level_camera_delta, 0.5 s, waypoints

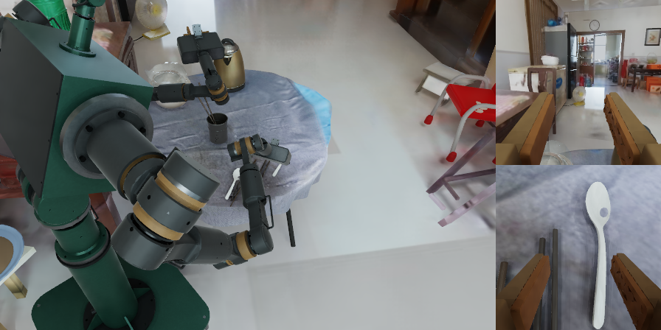R 96 869 959, 24 76 61, 92 2 -38, 36. L -191 515 1236, -31 -21 93, 95 0 32, 29. Camera 926, 0 69 73, 100 0 0

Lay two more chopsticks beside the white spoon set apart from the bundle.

R444524448485495505501
